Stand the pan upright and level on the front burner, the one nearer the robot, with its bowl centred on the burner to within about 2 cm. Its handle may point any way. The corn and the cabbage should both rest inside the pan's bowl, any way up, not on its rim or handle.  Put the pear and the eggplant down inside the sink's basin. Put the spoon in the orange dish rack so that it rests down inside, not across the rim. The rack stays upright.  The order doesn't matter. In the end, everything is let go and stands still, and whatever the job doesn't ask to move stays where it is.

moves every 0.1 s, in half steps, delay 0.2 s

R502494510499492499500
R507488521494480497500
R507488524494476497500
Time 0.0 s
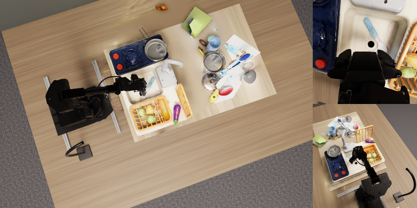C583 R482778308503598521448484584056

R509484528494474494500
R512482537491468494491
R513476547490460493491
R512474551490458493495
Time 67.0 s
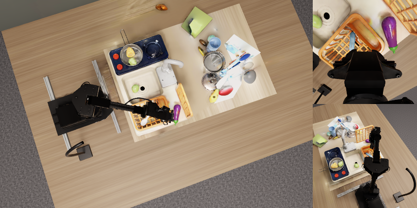C583 R509769273494599510409491540038

R540482494510486504500
R541484492510488501500
R531488494509490503500
R518492498506494503500
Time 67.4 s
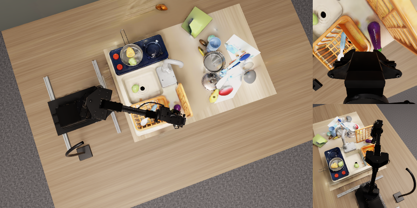C583 R517767271491599514406487531038

R516490498507494501500
R516490501507492501500
R517490500506494500500
R514492500506492503500
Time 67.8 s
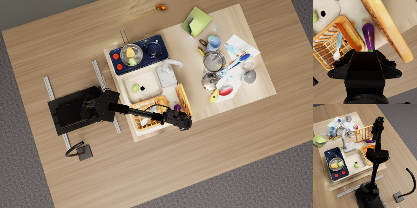C583 R520766270489598516405485526038

R514490500507492501500
R516490498507492501500
R511490500506494503500
R507494501
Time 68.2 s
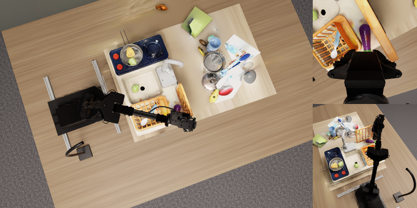C583 R523765270486597518404482520038

R503494503
R501492504
R500492503
R500494503
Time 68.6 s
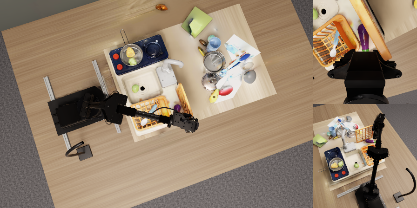C583 R524765269485597519404481519038

R500496503
hold
hold
hold
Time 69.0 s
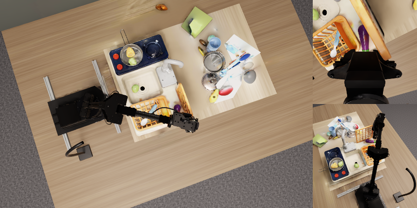C583 R524764270485597520404481519038

R496526513500498497500
R490554524
R489558523
R490550516
R493534516
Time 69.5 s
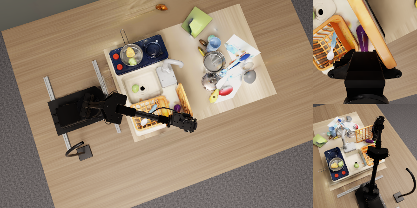C583 R523773271485597520404481520038

R494526511
R496520507
R499516507500498500500
R499510507500498500494
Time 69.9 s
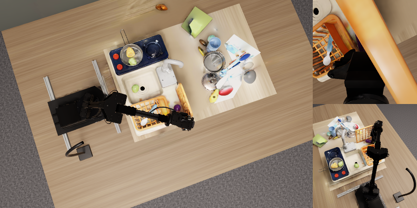C583 R522778272485597520404481519038

R500506508499498499494
R500504506499500499488
R499504507500498500488
R499504504500498500488
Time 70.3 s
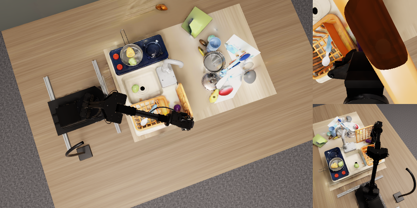C583 R522779272485597520404481519029

R500502506499500499488
R501502504499500499489
R499502504500500500490
R499502501500500500494
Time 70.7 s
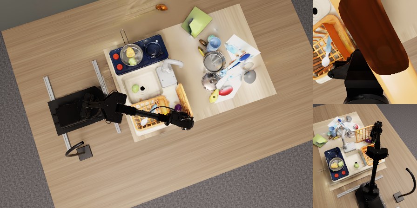C583 R522779273485597520403482519017

R500502503500500500494
R503482500499500499494
R507462499499500496504
R507450490500502497500
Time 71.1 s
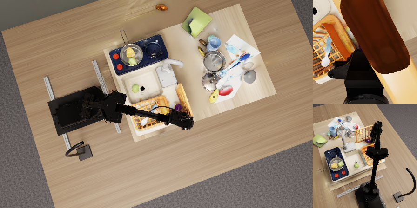C583 R522779273486597520403482519017

R503442483499506499500
R506456486499506496500
R503478489
R501490493
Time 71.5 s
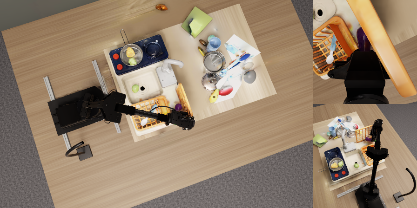C583 R522772272486597520403482519017

R501492493
R500490492
R501490493
R501494496
R500496494
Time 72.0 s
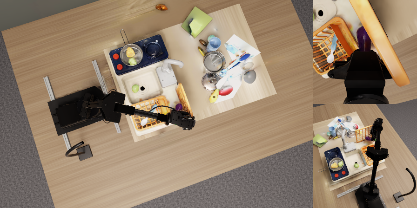C583 R522772272486597520403482519017

hold
hold
hold
hold
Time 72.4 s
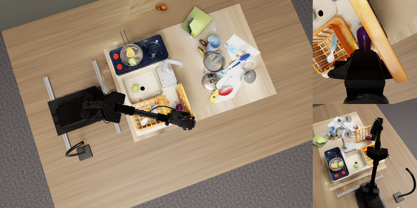C583 R522771272486597520404482519017

hold
R500466500
R499432501
R503412500501500499500
R504408499
R500406514501498499500
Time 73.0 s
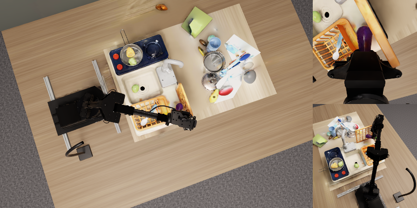C583 R522760272484597520404480519017

R495406528501494499500
R479446544500498497500
R467484557500500494500
R455494563500500494500
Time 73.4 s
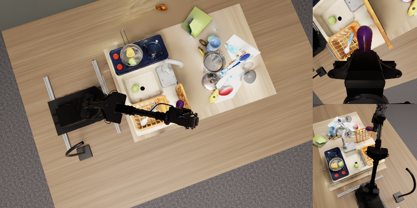C583 R519741274486597520404482521017

R453498563500502492500
R451512559501502493500
R451520559501502496500
R454526558500502497500
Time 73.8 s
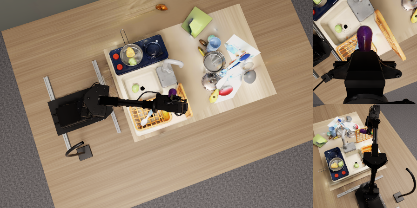C583 R510741285491598519404486524017

R454528558500502494500
R454532556501502496500
R455540551499502496500
R458546549497502494500
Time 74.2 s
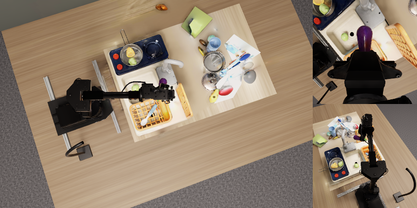C583 R501746296494598518405489528017

R458546543496500496500
R466554534
R473566527497500497500
R485548516
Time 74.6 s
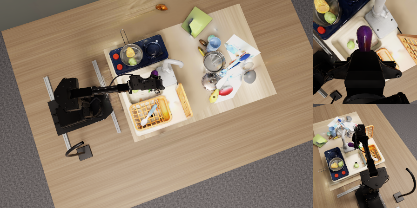C583 R494755304498598518405492530017

R492550509499496501500
R499564507501496501500
R494560506501496504500
R493562504
